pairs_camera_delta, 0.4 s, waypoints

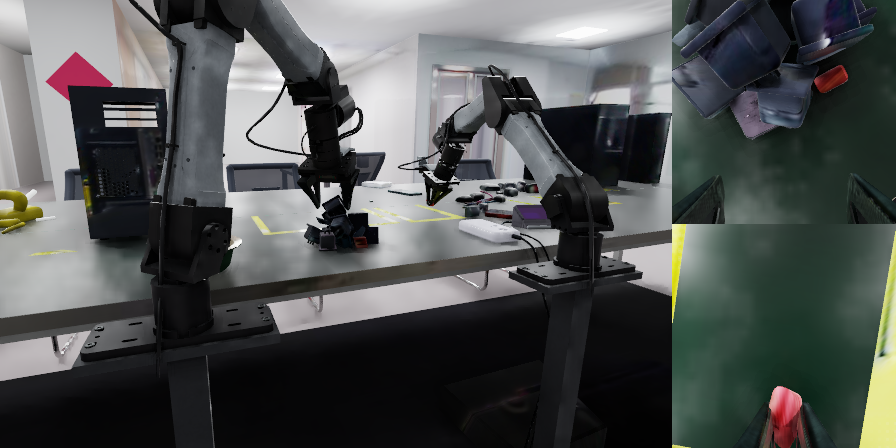R 300 -73 1195, -23 80 56, 88 -8 47, 15. L -7 -45 782, 12 84 53, 95 7 -32, 63. Camera 237, 0 -98 -22

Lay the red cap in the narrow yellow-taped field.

R: position x=+2 y=+26 z=+16 rotation rx=+1.7 ry=-1.4 rz=+0.7 grip=-15 | L: position x=+5 y=-9 z=+5 rotation rx=+1.6 ry=-0.4 rz=-0.5 grip=-1
